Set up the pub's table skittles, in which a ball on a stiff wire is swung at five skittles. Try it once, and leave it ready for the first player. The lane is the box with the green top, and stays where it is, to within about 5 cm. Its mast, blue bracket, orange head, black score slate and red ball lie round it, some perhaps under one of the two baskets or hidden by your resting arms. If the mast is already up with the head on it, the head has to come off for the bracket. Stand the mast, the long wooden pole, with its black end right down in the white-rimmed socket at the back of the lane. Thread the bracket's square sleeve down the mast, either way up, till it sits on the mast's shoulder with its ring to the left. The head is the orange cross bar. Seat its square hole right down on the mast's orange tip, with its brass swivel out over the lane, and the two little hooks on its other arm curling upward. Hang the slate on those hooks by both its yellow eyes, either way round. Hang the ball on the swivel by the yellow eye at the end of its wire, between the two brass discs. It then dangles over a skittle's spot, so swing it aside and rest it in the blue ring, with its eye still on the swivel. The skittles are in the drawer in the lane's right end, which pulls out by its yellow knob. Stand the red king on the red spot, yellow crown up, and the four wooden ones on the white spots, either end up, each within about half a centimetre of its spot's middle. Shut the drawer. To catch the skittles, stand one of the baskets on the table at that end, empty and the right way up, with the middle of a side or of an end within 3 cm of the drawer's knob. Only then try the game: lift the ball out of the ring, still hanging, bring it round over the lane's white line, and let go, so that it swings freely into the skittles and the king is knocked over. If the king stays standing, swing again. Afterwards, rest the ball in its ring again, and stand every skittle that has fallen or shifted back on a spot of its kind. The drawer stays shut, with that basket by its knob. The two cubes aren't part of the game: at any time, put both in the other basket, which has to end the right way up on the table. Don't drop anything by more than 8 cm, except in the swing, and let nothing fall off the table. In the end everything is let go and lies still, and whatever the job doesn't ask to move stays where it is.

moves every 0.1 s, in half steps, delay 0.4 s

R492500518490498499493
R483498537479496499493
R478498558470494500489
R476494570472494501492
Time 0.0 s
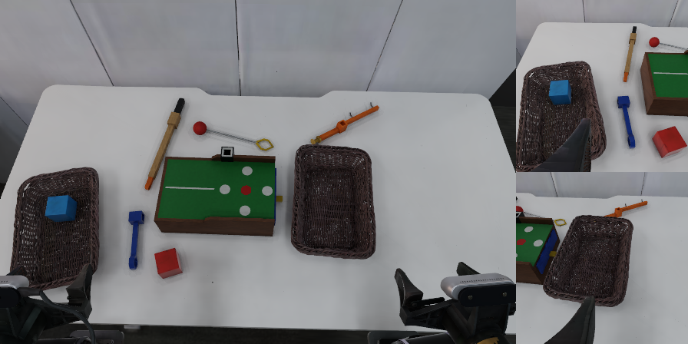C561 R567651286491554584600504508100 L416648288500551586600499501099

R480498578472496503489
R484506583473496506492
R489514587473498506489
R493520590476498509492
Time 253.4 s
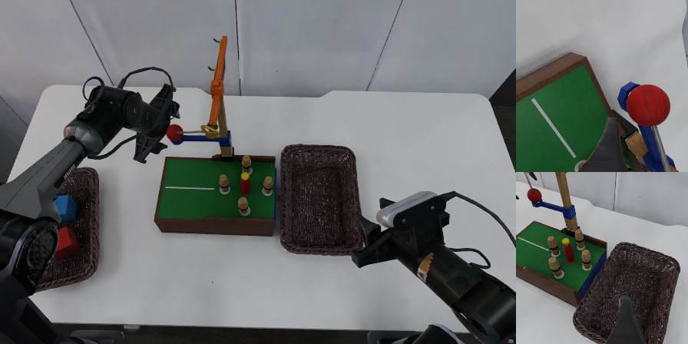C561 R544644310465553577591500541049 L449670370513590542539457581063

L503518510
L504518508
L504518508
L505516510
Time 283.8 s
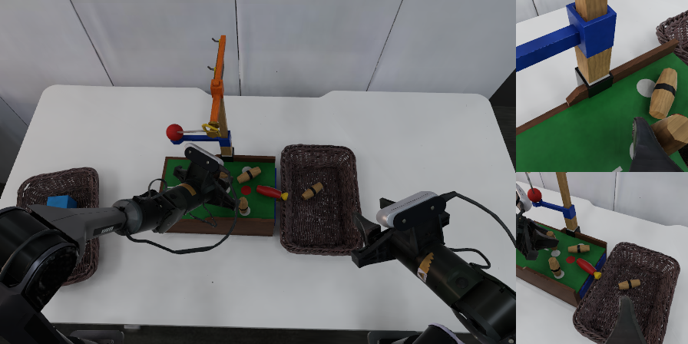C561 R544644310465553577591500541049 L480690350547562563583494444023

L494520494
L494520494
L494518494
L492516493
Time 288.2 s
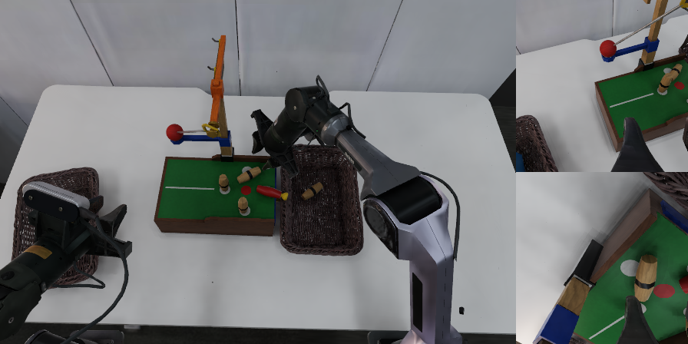C561 R500684358465594505549523416039 L436644314528553580594501466037

hold
hold
hold
R492518497498498499500
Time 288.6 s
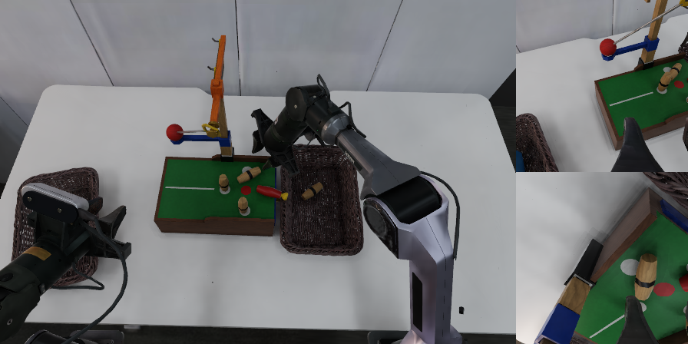C561 R500683358465593505549523416039 L435644313528553580594501466037

R485534495494498498500
R480548495492498497500
R480548497492498497500
R478542497494496498500
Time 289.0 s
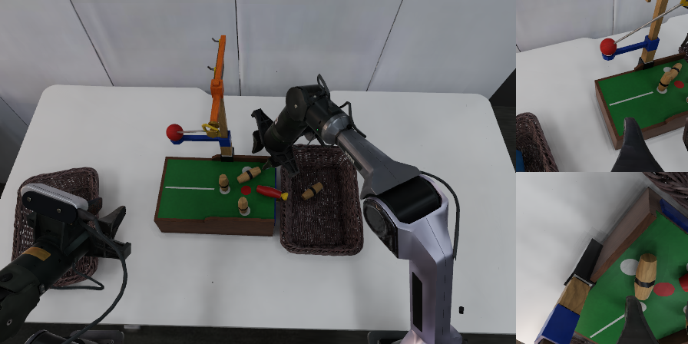C561 R500684358465593504549522415039 L435644313528553580594500466037

R482524496
R484518497
R484516497
R484518497
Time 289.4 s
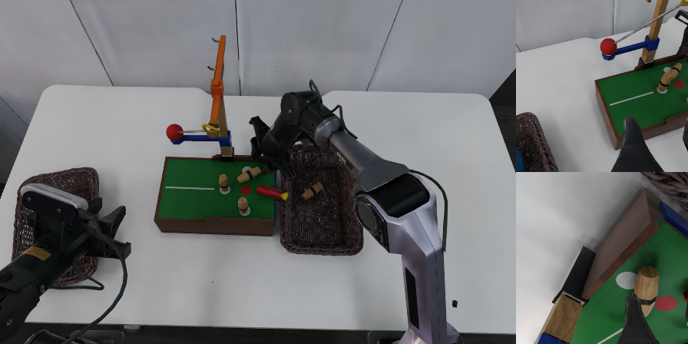C561 R499692358467594499549517415039 L435644313528553580594500466037

R486518497
R486518497
R487520495
R487524494
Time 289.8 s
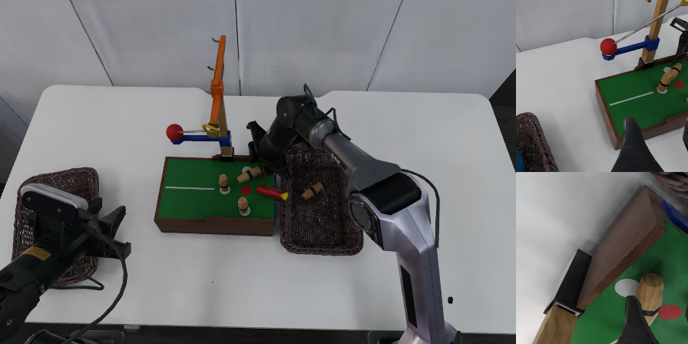C561 R497695357467594498550515415039 L435644313528553580594500466037

R489520494
R492514493
R492508493
R494506494
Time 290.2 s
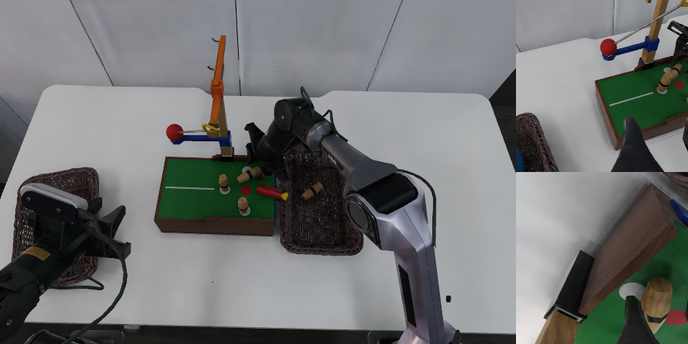C561 R496697358467594498549516415039 L435644313528553580594500466037

R494506494
R493506496500498500460
R495504496500498500460
R497502497500498500476
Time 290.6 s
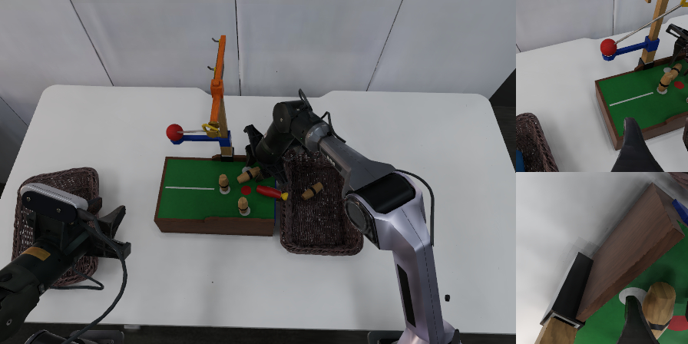C561 R496698358467594498549516414039 L435644313528553580594500466037

R498502499500498500479
R498502499500498500479
R498502499500498500479
hold
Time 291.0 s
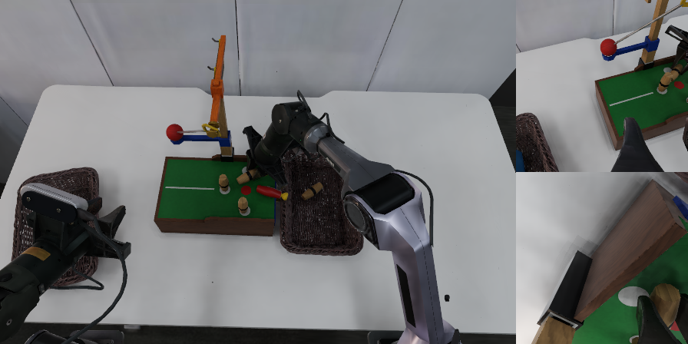C561 R495699357467594498550516415021 L435644313528553580594500466037

hold
hold
hold
R500476500502502501490
R503450499504502501490
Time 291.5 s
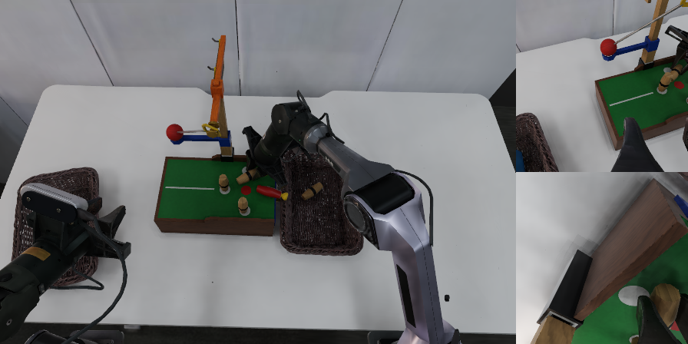C561 R495699357466594498550516415021 L435644313528553580594500466037

R525436521523498495490
R549424548541494491490
R572434567558486484490
R583450579568480479490
R582458581570474475490
R579456586570472473490
R564452585571468471490
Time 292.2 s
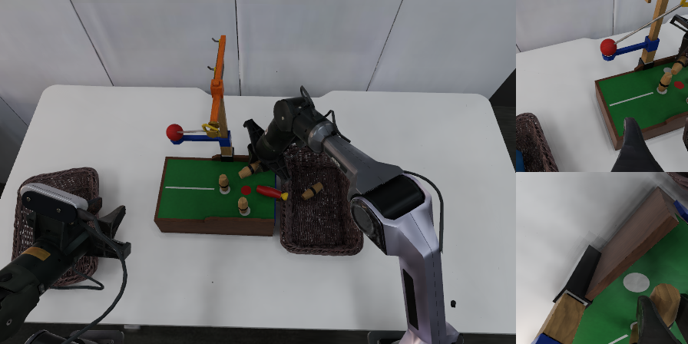C561 R499690361469594511555527421021 L435644313528553580594500466037

R554448584571466471490
R539444577568462473490
R527440568566458474490
R511436554563454475490
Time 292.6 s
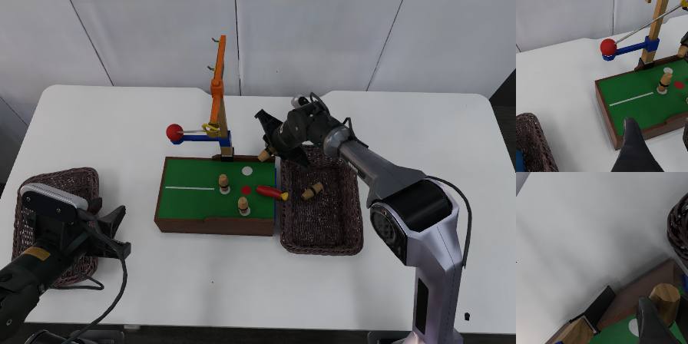C561 R510687372477589540571543444021 L435644313528553580594500466037

R500432544561452474490
R488432530559450476490
R480434516556446477490
R468438500554442478490
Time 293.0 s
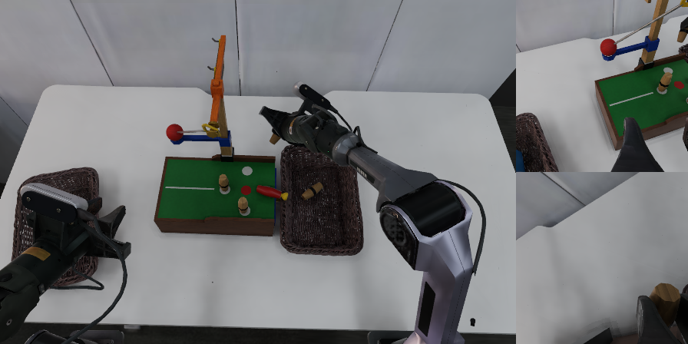C561 R513682382477575562586545478021 L435644313528553580594500466037

R460442486551440479490
R453446469548438483490
R449450457546436484490
R447468440542434487490
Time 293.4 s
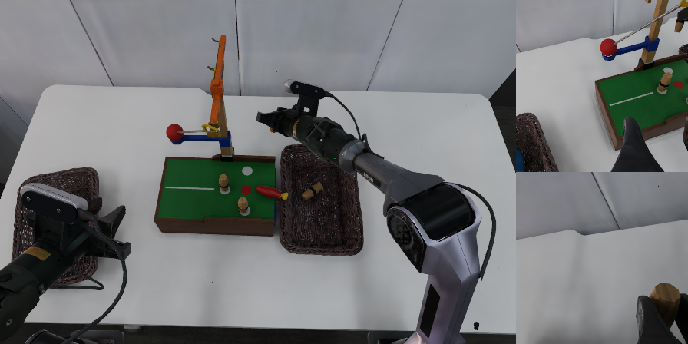C561 R509676385464559573592535517021 L435644313528553580594500466037

R447484427539432490490
R452512423534438495490
R458534424530444498490
R471550437527456501490
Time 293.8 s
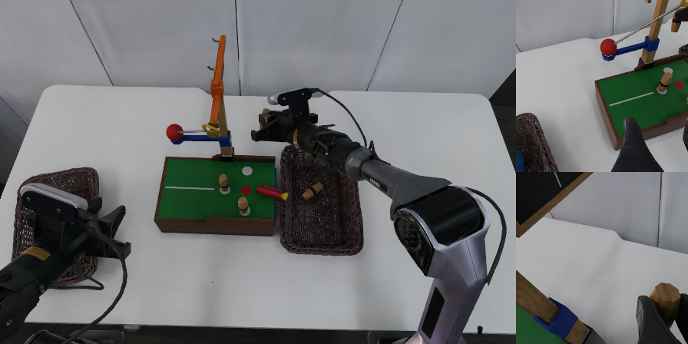C561 R500672379443547568581519555021 L435644313528553580594500466037

R483558450522468503490
R495546466520480505490
R501532477517488506490
R505510491513494506490
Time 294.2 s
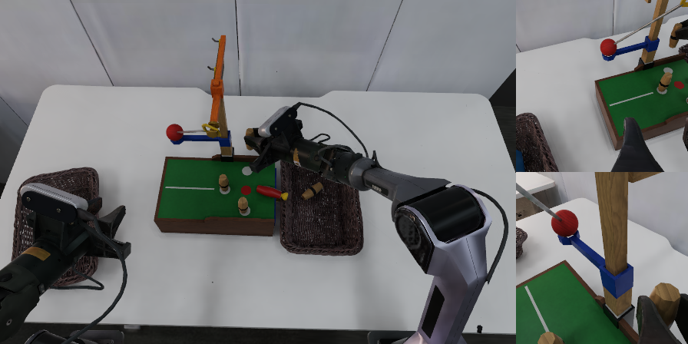C561 R492677366424539552558506581021 L435644313528553580594500466037

R507496498509498505490
R507488504505502504490
R507488504
R507490504
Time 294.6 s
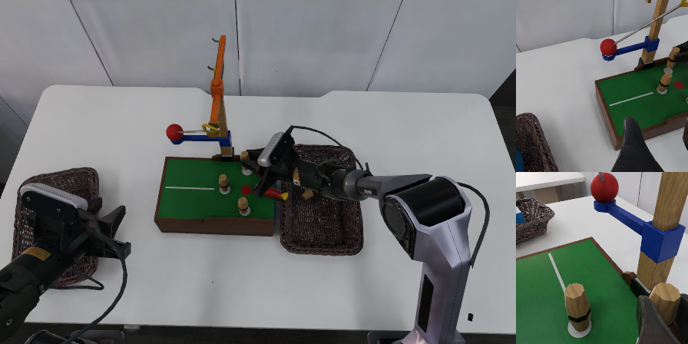C561 R490686360418534546549500587021 L435644313528553580594500466037

R508490503
R506490502
R503490503
R501490503
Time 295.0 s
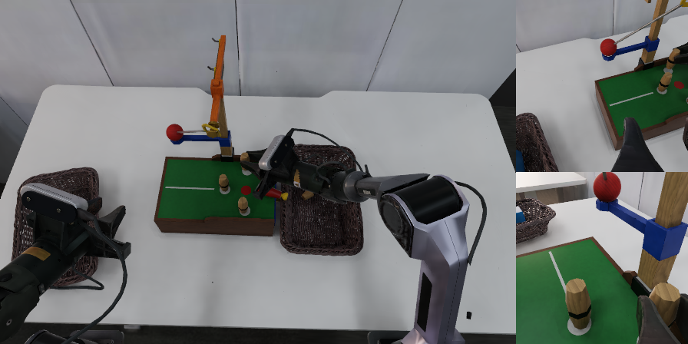C561 R490686361418533547550499587021 L435644313528553580594500466037

R502492501
R500494500
hold
hold
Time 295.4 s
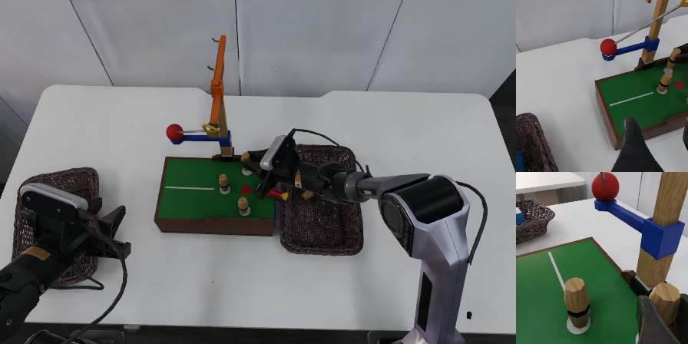C561 R491686361418532547550499587021 L435644313528553580594500466037

hold
hold
R502508501
R502516501
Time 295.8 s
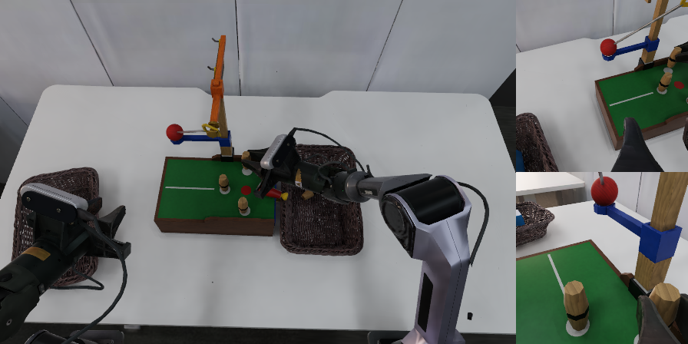C561 R491685361418532548550499587021 L435644313528553580594500466037

R502518501
R502526501
R502530501499498497490
R502528501
R502524501
R500518500
R498516499
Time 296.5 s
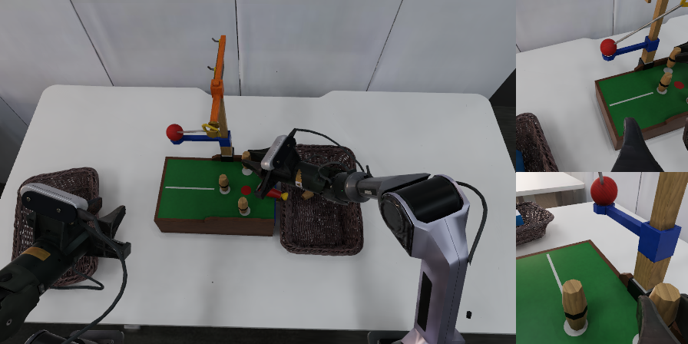C561 R491686361418531548550498587021 L435644313528553580594500466037

R498516499
R497514501
R499512502
R499510502
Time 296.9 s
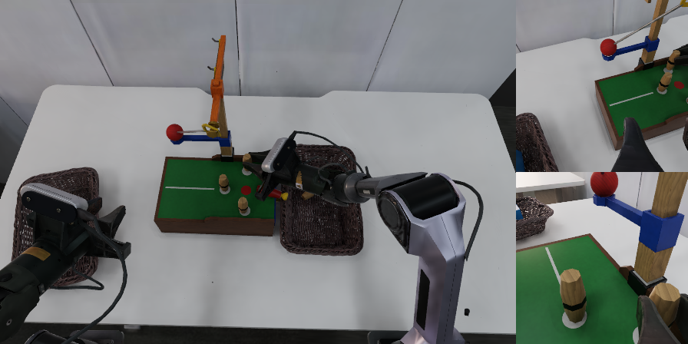C561 R491688361418531548549497587021 L435644313528553580594500466037

R499510502
R499510502498500499517
R499506502498500499517
R499502502500500500514
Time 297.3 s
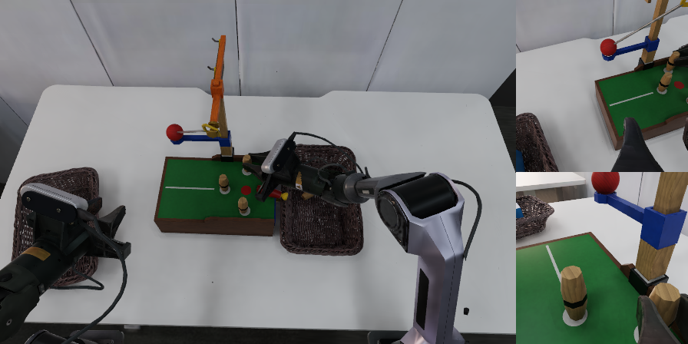C561 R491689361418532547549497587021 L435644313528553580594500466037

hold
hold
hold
hold
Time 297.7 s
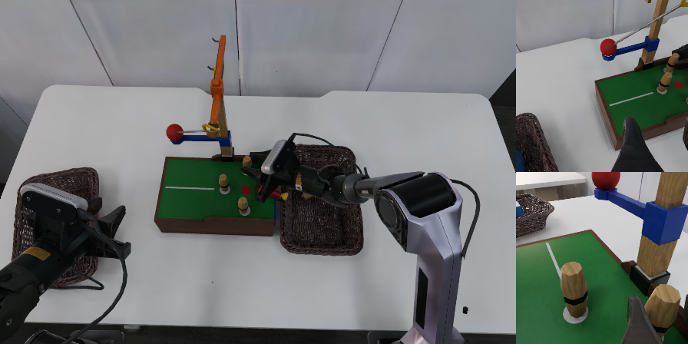C561 R491690361418532547549498587037 L435644313528553580594500466037

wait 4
R516482491
R529464482
R555454464497496497500
R569454445496492492500
R579492430491482484500
R580528420489474477500
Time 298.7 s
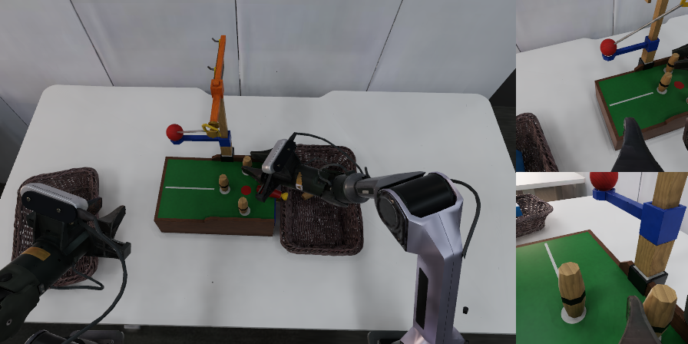C561 R493688361418532548550497586037 L435644313528553580594500466037

R571546421485474476500
R560546423486476478500
R545532437488482485500
R535524446489484488500
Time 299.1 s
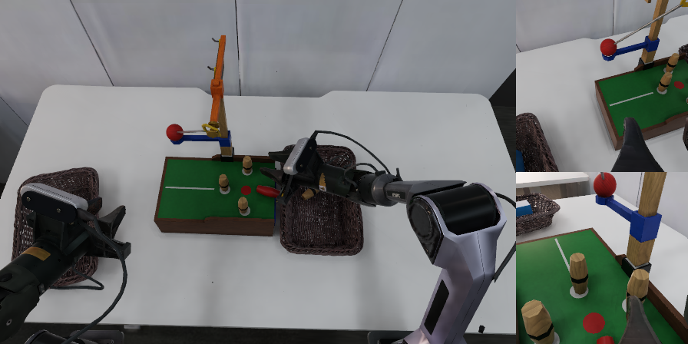C561 R506684353417538542544497590037 L435644313528553580594500466037

R519514462492490493500
R510506476495494496500
R503502484
R500500487
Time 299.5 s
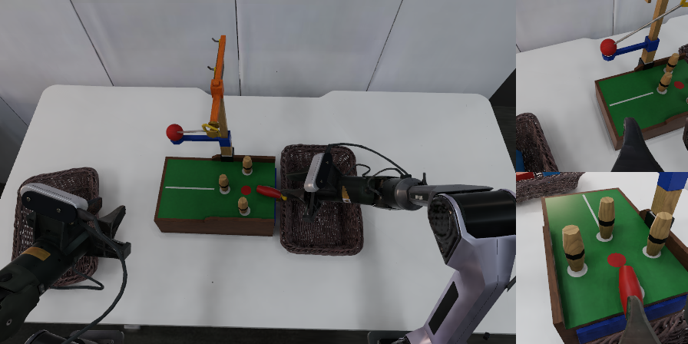C561 R515690343418548530533498594037 L435644313528553580594500466037

R499500489
R499500489
R499500491
R500500494
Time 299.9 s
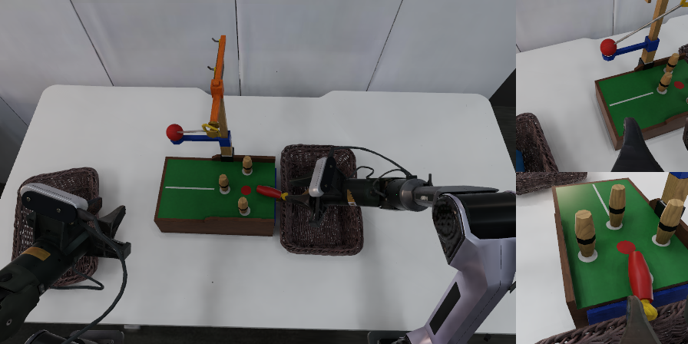C561 R516691342418550527531499595037 L435644313528553580594500466037

hold
hold
hold
hold
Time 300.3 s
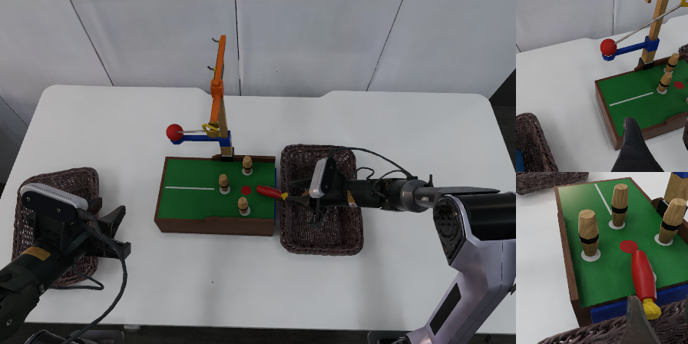C561 R516691341418550527531500595037 L435644313528553580594500466037

R484508505
R467518510
R456526517
R456530523
R462528525
R476520521
R481518519
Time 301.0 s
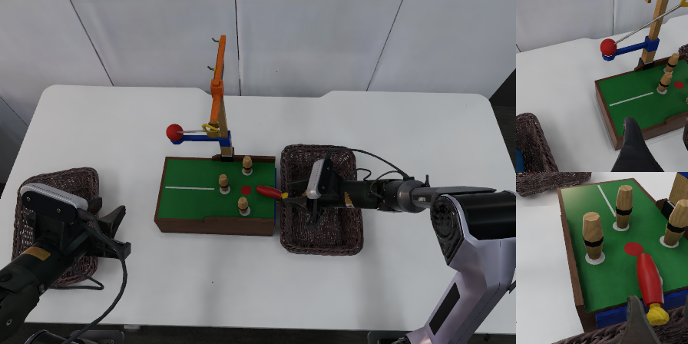C561 R512692340417550525530502595037 L435644313528553580594500466037

R483516520
R481516519
R484516516
R484516516
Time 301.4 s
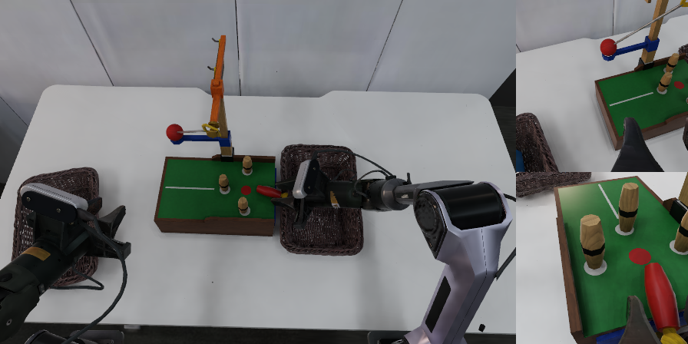C561 R507695342417550526530502595037 L435644313528553580594500466037

R484516516
R484516516
R487514514
R492510512
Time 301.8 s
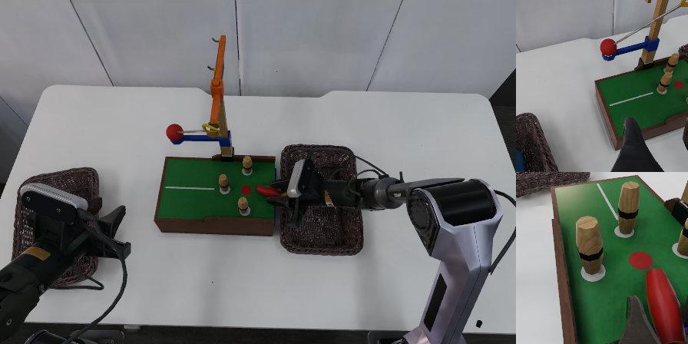C561 R505697343417550526531502595037 L435644313528553580594500466037

R496508511
R499508510
R499508510
R499508510503500497462
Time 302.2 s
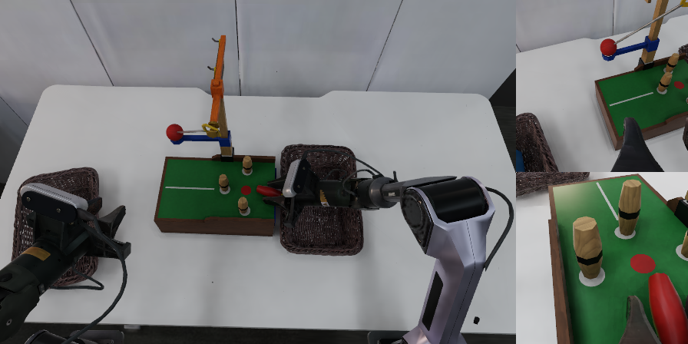C561 R503698344417550526531502595037 L435644313528553580594500466037

R497506508503500499462
R499504504503500499477
R499502502500500500479
R500502500500500500479
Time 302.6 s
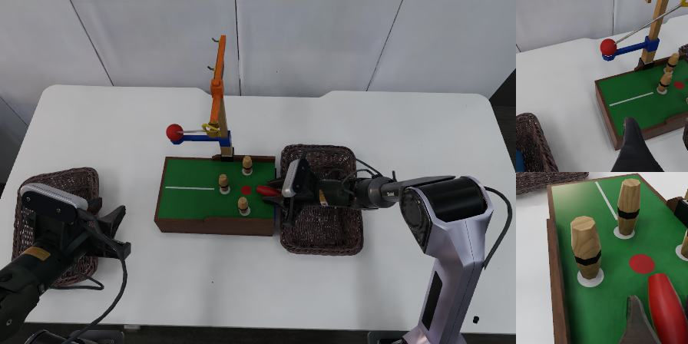C561 R503698345418550526531501595023 L435644313528553580594500466037

R500502500500500500479
hold
hold
hold
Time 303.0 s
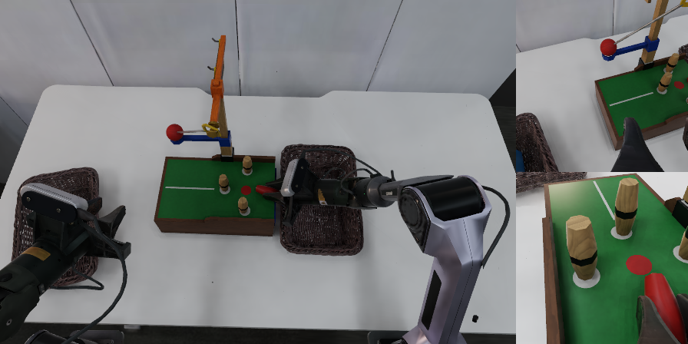C561 R503698345418550527531499595022 L435644313528553580594500466037

hold
R501476498
R503450499
R508434526493520502490
R514424553489538502490
R524438578483558507490
R533452589478570509490
R541462584474574514490
R544466576473574518490
R546466564472572520490
